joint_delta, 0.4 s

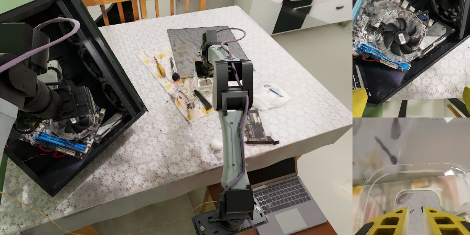R joints -14 142 121 -40 0 0, 573 -357 43, 47 -13 -88, -25 -97 1, 14. L joints -16 77 98 -82 -7 -15, 276 145 315, 49 -2 -87, 0 -100 2, 94. Camera -124 -5 719, 59 -18 -78, -30 -95 -1

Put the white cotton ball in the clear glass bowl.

R500365407459499501499
